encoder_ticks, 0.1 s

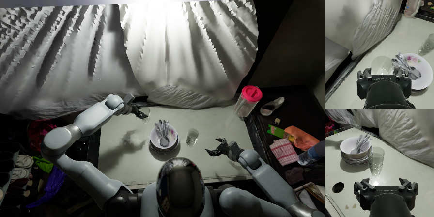R joints 48 -21 -106 133 53 -32 -16, 364 -258 169, 59 43 -68, 64 -77 6, 95. L joints 124 40 -71 -93 -90 32 25, 572 155 241, 32 -47 -82, -82 -58 0, 72. Camera -107 46 1352, 54 -1 -84, -4 -100 -1
2599,1808,844,3562,2648,1687,1869,95,3455,2509,1235,987,1021,2413,2330,72

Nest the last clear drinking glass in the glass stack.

2468,1677,833,3617,2641,1799,1994,96,3392,2542,1222,917,907,2458,2237,60
